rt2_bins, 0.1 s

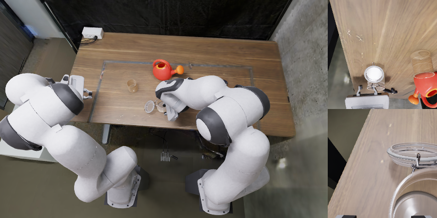R 393 45 67, -17 47 -86, 98 20 -8, 44. L 404 460 187, 14 -86 -50, 99 17 0, 9. Camera -35 25 1100, 38 2 -92, 6 -100 0

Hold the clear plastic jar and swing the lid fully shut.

0 128 128 128 128 128 128 111 128 128 128 128 128 128 226
